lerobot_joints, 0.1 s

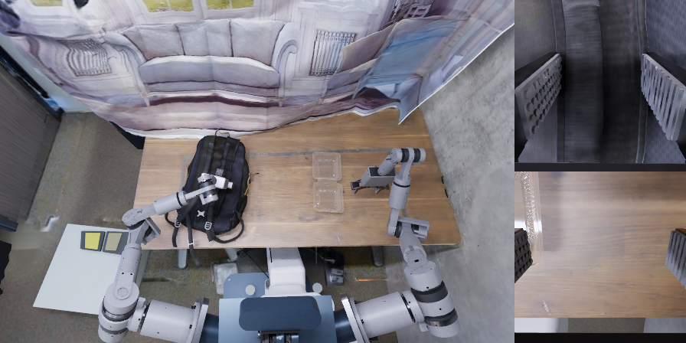R joints -61 80 120 -107 19 140 -2, 451 -421 139, 0 0 -100, -2 -100 0, 81. L joints 30 80 -40 -89 -42 91 -57, 534 198 79, 34 -6 -94, -26 -96 -3, 51. Camera 6 36 1322, 42 0 -91, -3 -100 -1
{"right_j1.pos": -61.4, "right_j2.pos": 79.6, "right_j3.pos": 120.1, "right_j4.pos": -106.7, "right_j5.pos": 19.4, "right_j6.pos": 140.5, "right_j7.pos": -1.5, "right_grip.pos": 100, "left_j1.pos": 30.4, "left_j2.pos": 80.1, "left_j3.pos": -39.6, "left_j4.pos": -88.8, "left_j5.pos": -42.2, "left_j6.pos": 90.7, "left_j7.pos": -57.1, "left_grip.pos": 64}

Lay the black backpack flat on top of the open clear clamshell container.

{"right_j1.pos": -61.0, "right_j2.pos": 79.5, "right_j3.pos": 120.0, "right_j4.pos": -106.4, "right_j5.pos": 19.4, "right_j6.pos": 140.5, "right_j7.pos": -1.6, "right_grip.pos": 100, "left_j1.pos": 29.9, "left_j2.pos": 79.9, "left_j3.pos": -39.9, "left_j4.pos": -89.2, "left_j5.pos": -42.5, "left_j6.pos": 91.3, "left_j7.pos": -57.2, "left_grip.pos": 13}
